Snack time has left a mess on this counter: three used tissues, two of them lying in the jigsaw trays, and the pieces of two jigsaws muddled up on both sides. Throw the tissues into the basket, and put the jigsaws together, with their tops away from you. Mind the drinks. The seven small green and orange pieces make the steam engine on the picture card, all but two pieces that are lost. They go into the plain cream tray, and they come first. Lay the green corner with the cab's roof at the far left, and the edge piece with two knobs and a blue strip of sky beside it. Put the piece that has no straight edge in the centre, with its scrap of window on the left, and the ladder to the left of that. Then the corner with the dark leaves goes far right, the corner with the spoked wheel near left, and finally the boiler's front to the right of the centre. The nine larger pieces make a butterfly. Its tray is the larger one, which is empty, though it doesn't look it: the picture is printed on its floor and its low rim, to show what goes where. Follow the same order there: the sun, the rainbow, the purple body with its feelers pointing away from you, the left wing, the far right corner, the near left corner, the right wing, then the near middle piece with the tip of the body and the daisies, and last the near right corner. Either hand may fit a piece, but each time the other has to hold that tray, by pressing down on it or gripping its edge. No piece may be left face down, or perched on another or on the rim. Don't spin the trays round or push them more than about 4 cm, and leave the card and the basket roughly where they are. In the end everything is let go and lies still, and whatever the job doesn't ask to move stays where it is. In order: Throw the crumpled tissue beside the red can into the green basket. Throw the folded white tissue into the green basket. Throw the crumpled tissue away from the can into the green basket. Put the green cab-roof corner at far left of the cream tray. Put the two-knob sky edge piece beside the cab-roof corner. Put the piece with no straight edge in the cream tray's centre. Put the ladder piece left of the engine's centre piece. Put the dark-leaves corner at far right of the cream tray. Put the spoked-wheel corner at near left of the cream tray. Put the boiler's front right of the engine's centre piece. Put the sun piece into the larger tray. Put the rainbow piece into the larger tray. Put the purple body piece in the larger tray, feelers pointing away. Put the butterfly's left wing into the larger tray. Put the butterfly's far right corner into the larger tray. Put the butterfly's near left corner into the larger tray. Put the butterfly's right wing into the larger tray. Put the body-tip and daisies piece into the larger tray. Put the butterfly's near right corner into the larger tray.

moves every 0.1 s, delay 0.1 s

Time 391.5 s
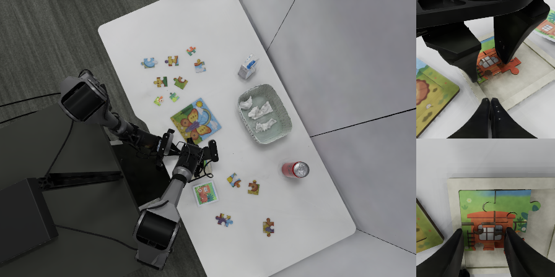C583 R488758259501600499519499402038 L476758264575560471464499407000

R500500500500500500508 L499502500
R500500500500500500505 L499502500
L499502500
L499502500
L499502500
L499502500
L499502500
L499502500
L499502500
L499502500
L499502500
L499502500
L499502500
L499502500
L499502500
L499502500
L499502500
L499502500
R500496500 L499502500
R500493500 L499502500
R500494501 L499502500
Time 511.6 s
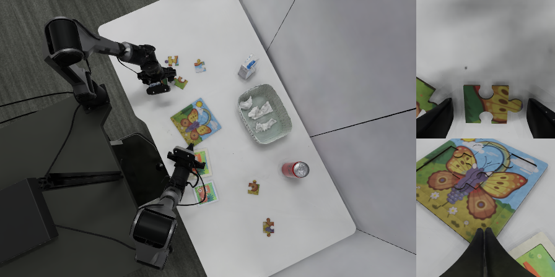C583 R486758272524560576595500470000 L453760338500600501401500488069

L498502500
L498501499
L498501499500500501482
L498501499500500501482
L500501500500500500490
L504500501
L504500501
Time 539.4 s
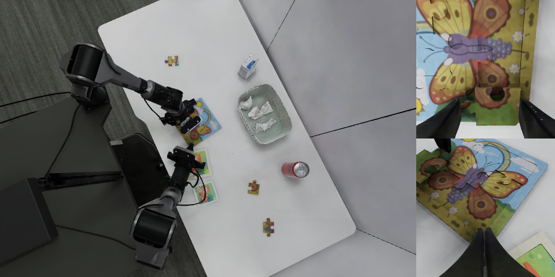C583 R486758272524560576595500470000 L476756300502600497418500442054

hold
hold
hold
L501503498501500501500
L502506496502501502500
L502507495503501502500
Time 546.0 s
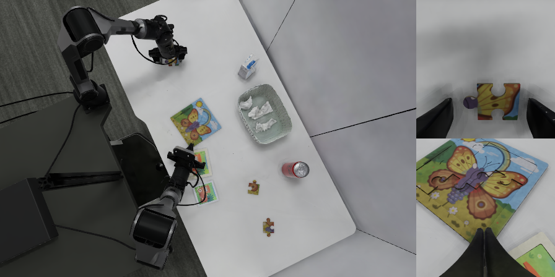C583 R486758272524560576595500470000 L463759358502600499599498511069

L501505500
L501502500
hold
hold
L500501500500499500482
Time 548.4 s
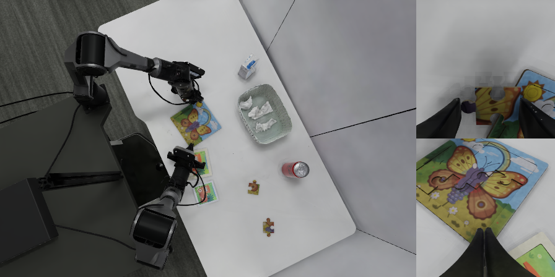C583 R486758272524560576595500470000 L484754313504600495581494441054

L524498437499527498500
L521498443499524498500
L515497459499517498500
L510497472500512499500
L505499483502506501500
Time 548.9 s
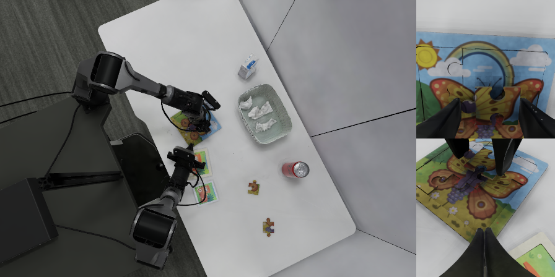C583 R486758272524560576595500470000 L492756293505600492560491421054

L503502488504503503500
L500500493504502503500
L499498498503501502500
L499495500
L500494500
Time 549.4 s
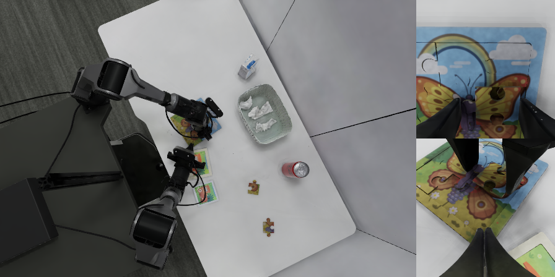C583 R486758272524560576595500470000 L493757289502600495559495419054

L500494500
L500495500
L500496500
L500496500
L501497500
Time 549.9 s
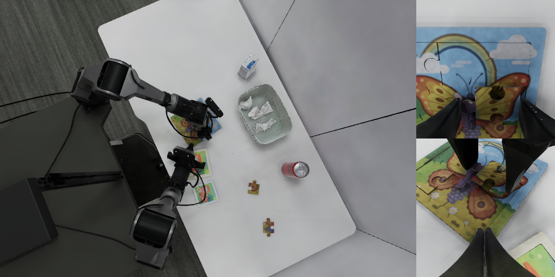C583 R486758272524560576595500470000 L493757290501600496558496419054

L501497500
L501498500
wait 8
L501502497501501501500
L501505495502501502500
L501506493503501502500
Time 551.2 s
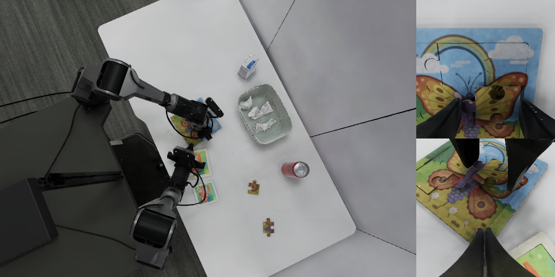C583 R486758272524560576595500470000 L494755289502600496557495418054

L500510494503501503500
L498510497502501503500
L498508500501500503500
L498507501
L498506501
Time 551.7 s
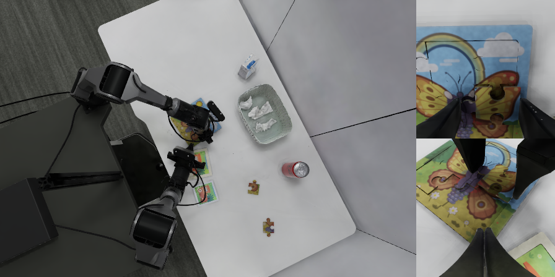C583 R486758272524560576595500470000 L494757287501600498557498418054

L498506501
L498506501
L499505501
L499503500
hold
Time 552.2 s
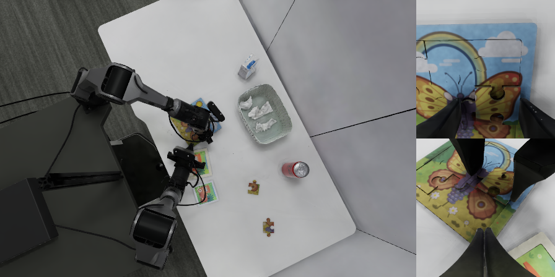C583 R486758272524560576595500470000 L493758287499600499557499418054

hold
hold
L500500500500500500508
L500500500500500500508
L500500500500500500505
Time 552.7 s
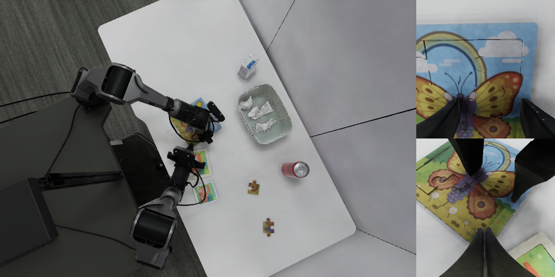C583 R486758272524560576595500470000 L493758287499600499557499418060

hold
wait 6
R502494505503501499500 L500495500
R504488510506501498500 L500489500
R505484512508500498500 L499485501499502497500
R506481514510501497500 L498483501498503494500
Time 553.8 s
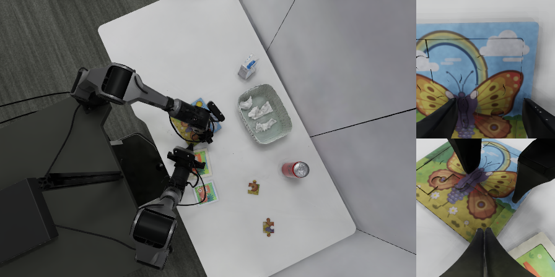C583 R486758272524560577595500470000 L493756288499600499557500418060

R505475513509501497500 L494486503497508490460
R504469512509501497500 L492491504496512486460
R509458507510503498540 L490495505496517481460
R515446503513506499540 L489495506496519478473
R529447492512514503540 L489495506497520475488
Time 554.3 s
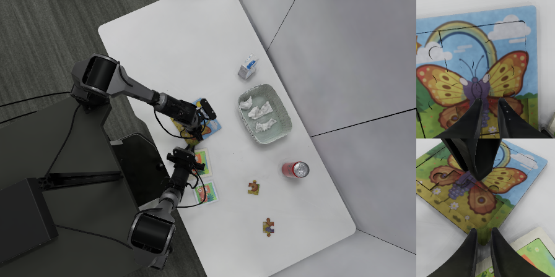C583 R486755269524562575595501469031 L487754289514599494542489410000

R541455481509521508540 L490494506498520474500
R552465467504529513527 L490493506499519473500
R558471459502534516511 L490492506500519473500
R561473456502538518500 L490492506502518473500
R563473456502541517500 L490492506503518474500
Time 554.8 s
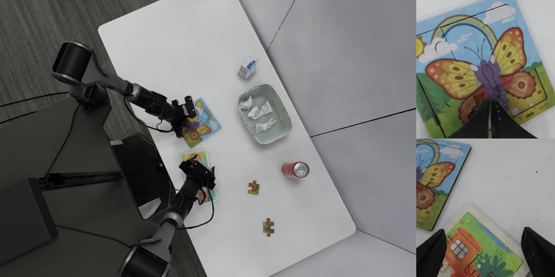C583 R503751249534576555572516433072 L479754293541590485512478403000

R566472457503542516500 L489492506504517474500
R567472457503542515500 L489491507506517474500
R568473456504545515500 L489490507507516474500
R569474455503546514500 L488489507507514475500
R569478453501545513500 L489489507507512478500
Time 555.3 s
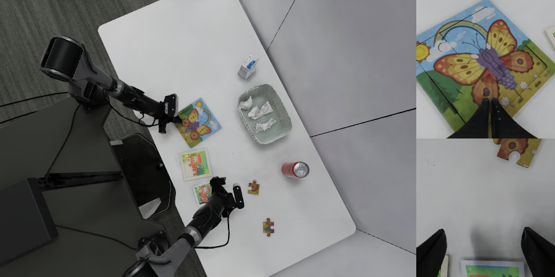C583 R523748226531592524513521403072 L472754296562575479483486402000

R569481451500544514500 L491490507507510480500
R570482450500544513500 L494494505506507485500
R570482449500543512500 L496500503505505489500
R566485453500539510500 L498504503503503493500
R561489457500535508500 L499505502502501496500
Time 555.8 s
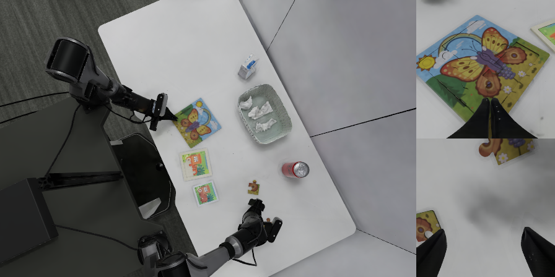C583 R546748201505600501445504417072 L470754297572565477472497404000

R549501470500525505500 L500502502501500497500
R539511480500517502500
R530511492501509497500 L499499502
R526506499501505493500 L499499502
R525496503502502489500 L499499502
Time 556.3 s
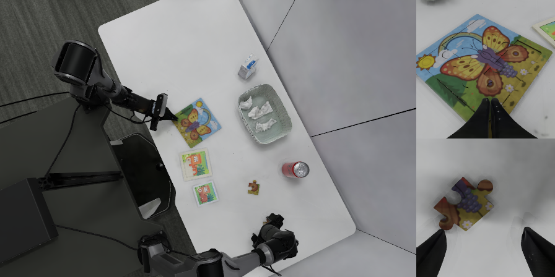C583 R551757194489599498431491429072 L470755298573564478472498404000

R526489504502501488500
R527486504502501487500
R527486504502501487500
R527486504503501487500
R527486504503501487500
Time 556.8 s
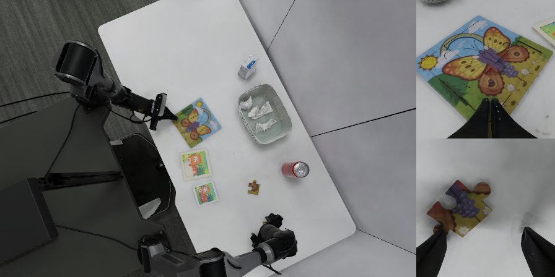C583 R551757194489599498430491429072 L470755298574563478472499404000

R523488504502501488500
R517490503502501491500
R511492502501501494500
R505495501
R502498501
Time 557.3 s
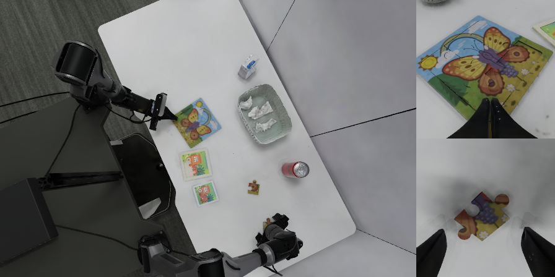C583 R557754195499600499429499429072 L470755298574563478472499404000

hold
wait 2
R503502497 L495505501501500503500
R507504493 L490511503501500506500
R505507494 L487513503502500507500
R501512496 L486514503502501508500
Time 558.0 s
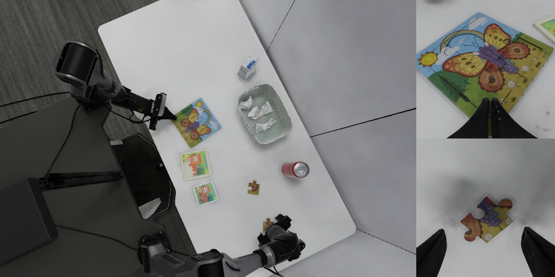C583 R560754194501600500428501430072 L468756299572566478472499404000

R498517498 L488512503502501508500
R498518499 L489511503502501507500
R497517499 L492508501501501505500
R495516499 L493506501501500504500
R495513498 L494506501501500504500
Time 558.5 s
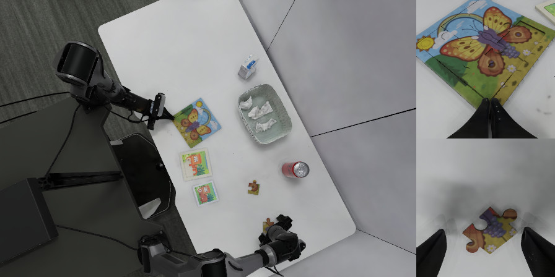C583 R561757194502600500428501430072 L466758299569569479472499404000

R495511498 L494506501501500504500
R495509498 L494506501501500504500
R495509498 L494506501501500504500
R495509498 L494506501501500504500
R495507499 L495505501
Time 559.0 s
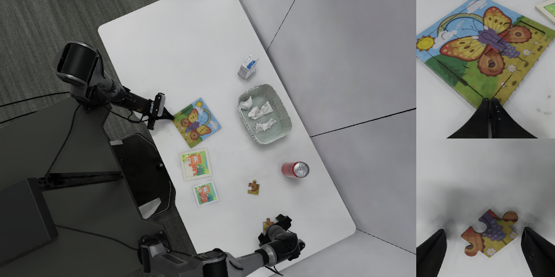C583 R560759193500600500429500430072 L466758299569569479472499404000

R497504499 L496504501
R499502500 L497504501
L497503501
L497503500
L498503500
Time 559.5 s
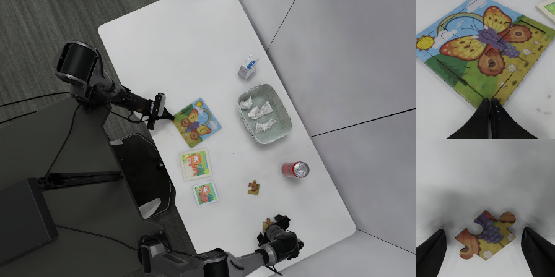C583 R559759193500600499429499430072 L466758299569570479472499404000

L498503500
L498502500
L498502500
L498503500
L498503500
L498502500
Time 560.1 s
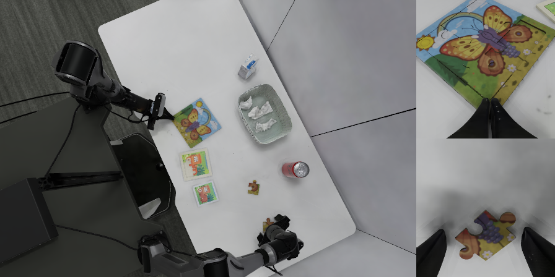C583 R559759193500600499429499430072 L466758299569570479472499404000

L498502500
R500500500500501500482 L498503500
R500500500500501500482 L498502500
R499500500500501501490 L498502500
L498503500
L498503500
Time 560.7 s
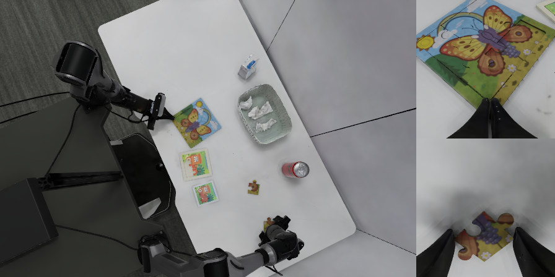C583 R560759193501600500429500430056 L466758299569570479472499404000

L498502500
R499494500 L498502500
R499487500 L498502500
R495479505501499499500 L498502500
R493472511501498496500 L498502500
R482475526501496497500 L498502500
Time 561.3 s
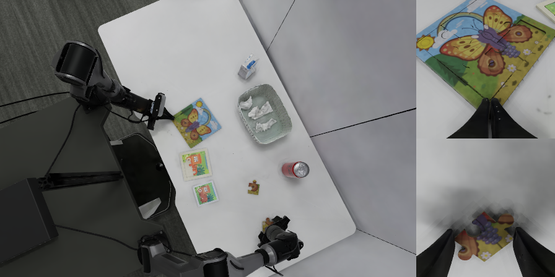C583 R558757193499600499429499430056 L466758299569570479472499404000

R472482540501495500500 L498502500
R461489554501492502500 L498502500
R454492561501490503500 L498502500
R451493564501489502500 L498502500
R450492565501488501500 L498502500
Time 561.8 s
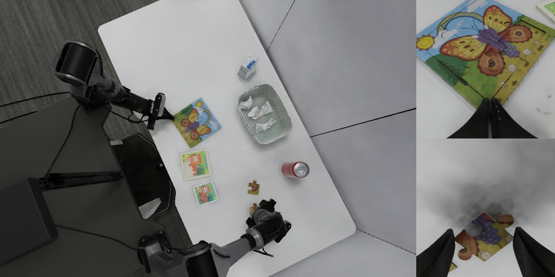C583 R540754215494600497440494421056 L466758299569570479472499404000

R451493565502488500500 L498502500
R451493566503487500500 L498502500
R451493566503487499500 L498502500
R451493566504487499500 L498502500
R451493567505487498500 L498502501
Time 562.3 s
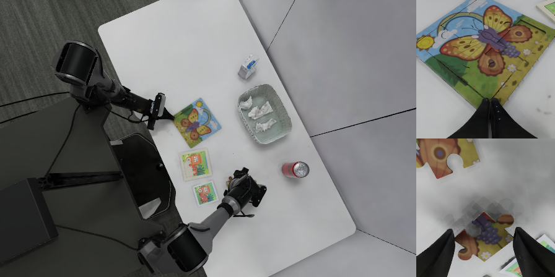C583 R521754238493600495455492411056 L466758299569570479472499404000

R450494567506488497500 L498502500
R451494568506488497500 L498502500
R450496568507489498500 L498502500
R450496568508490498500 L498502501
R449497568509491498500 L498502500
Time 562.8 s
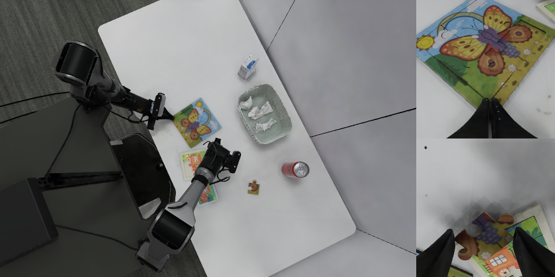C583 R498754266496600499474498403056 L466758299569570479472499404000

R453496563509493498500 L498502500
R457496558509494499500 L498502500
R468495543508496500500 L498502500
R478495531507498500500 L498502500
R486498521502499499500 L498502500
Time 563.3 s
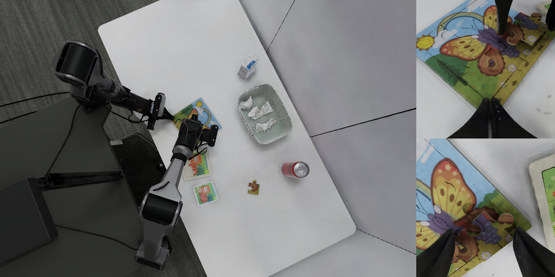C583 R484755283498600506481506402056 L466758299569570479472499404000

R491501516499500498500 L498502500
R493500510 L498502500
R495498504 L498502500
R498496502 L498502500
R499494503 L498502500
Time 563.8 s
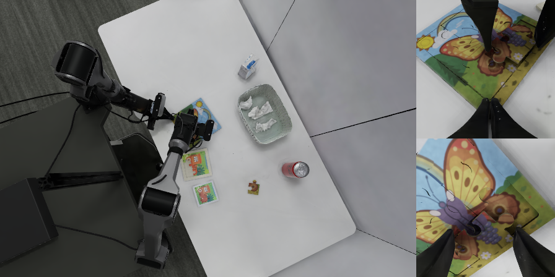C583 R482756286498600505480504402056 L466758299569570479472499404000

R499494503 L498502500
R499495503 L498502500
R499496502 L498502501
R499497501 L498502500
R500498500 L498502500
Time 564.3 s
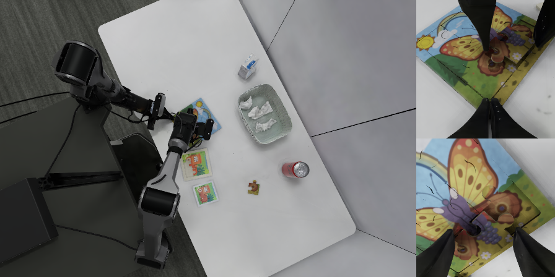C583 R482756287499600505481505402056 L466758299569570479472499404000

R500498500 L498502500
R500498500 L498502500
R500498500 L498502500
L498502500
L498502500
L498502501
L498502500
L498502500
R498503501498500500500 L498502501
R497506503497501499500 L498502500
R496508504497501499500 L498502500
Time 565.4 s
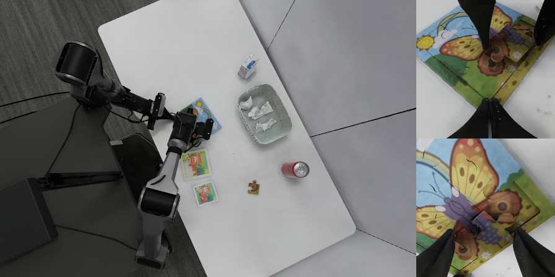C583 R482755287500600505481505402056 L466758299569570479472499404000

R496510503496501499500 L498502500
R498509501497500500500 L498502500
R499507500 L498502500
R500505500 L498502500
R500505500 L498502500
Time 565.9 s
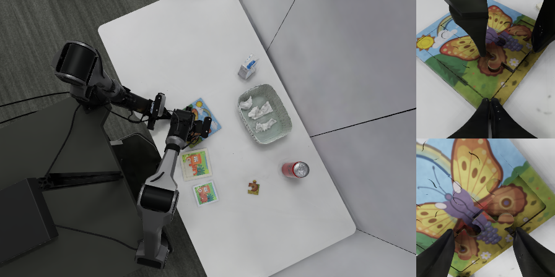C583 R481756288501600503481503402056 L466758299569570479472499404000

R500505500 L498502500
R500504500 L498502500
R500502500 L498502500
L498502500
L498502500
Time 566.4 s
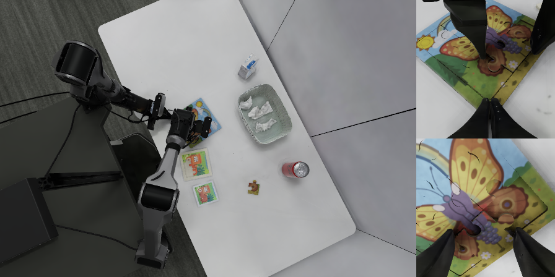C583 R481757288500600502481502402056 L466758299569570479472499404000

L498502500
L498502500
L498502500
L498502501
R500500500500500500508 L498502501
R500500500500500500508 L498502500
R500500500500500500505 L498502500
L498502500
L498502500
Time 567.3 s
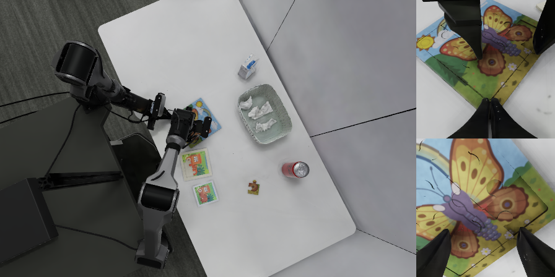C583 R481757288500600502481502402063 L466758299569570479472499404000

L498502500
L498502501
L498502500
L498502500
L498502500
L498502500
L498502500
L498502500
L498502500
L498502500
L498502500
L498502500
L498502500
L498502500
R500495500 L498502501
R500490500 L498502500
R503486497500496500509 L498502500
R507483494501492499509 L498502500
R517485486500481499505 L498502500
R527489477499472499500 L498502500
